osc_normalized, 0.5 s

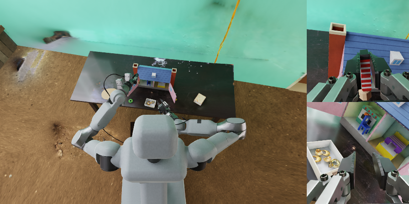R 489 -45 107, 87 38 -32, 50 -73 47, 27. L 636 126 244, 86 -34 -38, -23 -92 30, 13. Camera -142 7 1274, 47 -1 -88, 0 -100 1

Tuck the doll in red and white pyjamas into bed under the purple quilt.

[-0.037, 0.082, -0.048, -0.377, -0.361, 0.188, 0.46, -0.163, -0.068, -0.272, -0.141, 0.462, 0.267, 1.00]
